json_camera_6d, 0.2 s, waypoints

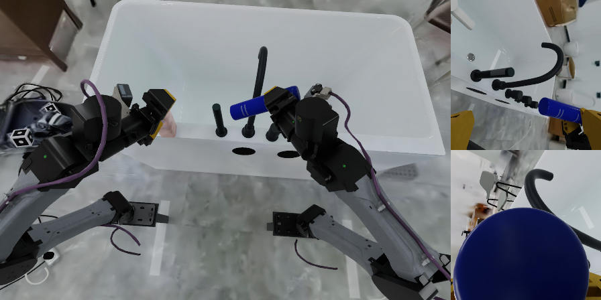R 126 -129 580, -28 -70 66, 49 48 72, 43. L -152 -94 562, 52 -50 70, 50 -49 -72, 93. Camera 837, 1 -33 -94
{"right": {"position": [0.126, -0.129, 0.580], "rotation": [0.823, -0.528, -0.210, 0.494, 0.481, 0.724], "gripper": 0.043}, "left": {"position": [-0.152, -0.094, 0.562], "rotation": [-0.696, -0.718, 0.005, 0.500, -0.489, -0.715], "gripper": 0.093}}

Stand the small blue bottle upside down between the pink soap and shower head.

{"right": {"position": [0.094, -0.140, 0.572], "rotation": [0.907, -0.415, -0.075, 0.290, 0.485, 0.825], "gripper": 0.032}, "left": {"position": [-0.134, -0.105, 0.545], "rotation": [-0.808, -0.587, 0.056, 0.307, -0.500, -0.809], "gripper": 0.093}}
